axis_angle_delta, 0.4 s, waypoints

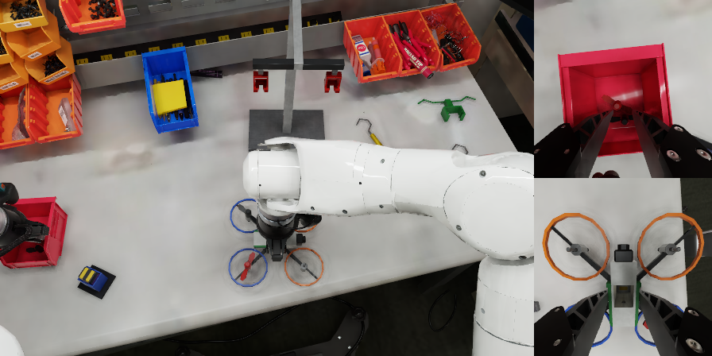R 394 6 48, 0 1 -100, -98 21 0, 39. L 511 504 44, 20 -7 -98, -26 -97 1, 28. Camera 85 87 916, 46 -10 -88, -22 -98 0

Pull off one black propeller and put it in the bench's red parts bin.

right position: -0.1 -0.1 -0.7; rotation: -0.02 0.01 1.00 12.6; gripper: 0.0
left position: 0.0 0.0 0.0; rotation: -0.83 -0.51 0.23 0.3; gripper: 2.8
